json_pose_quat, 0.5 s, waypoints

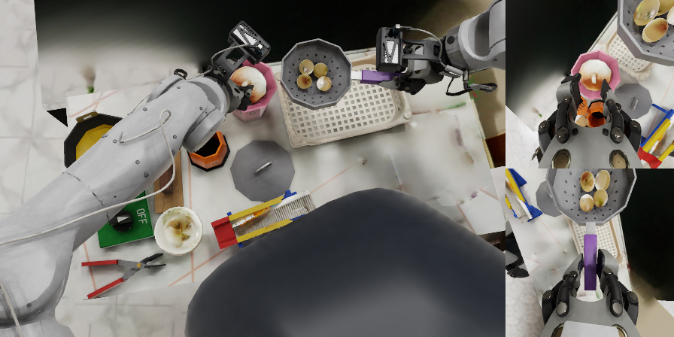R 387 -359 197, 30 50 -81, 86 -51 0, 24. L 511 -117 168, 35 -52 -78, -91 -38 -15, 34. Camera 181 19 1011, 19 -9 -98, -44 -90 0
{"right": {"position": [0.387, -0.359, 0.197], "rotation": [0.153, -0.828, -0.469, -0.265], "gripper": 0.024}, "left": {"position": [0.511, -0.117, 0.168], "rotation": [0.118, 0.773, -0.542, 0.309], "gripper": 0.034}}

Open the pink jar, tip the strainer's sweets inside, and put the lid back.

{"right": {"rotation": [0.153, -0.829, -0.468, -0.266], "gripper": 0.000}, "left": {"position": [0.512, -0.124, 0.168], "rotation": [0.113, 0.774, -0.541, 0.310], "gripper": 0.032}}
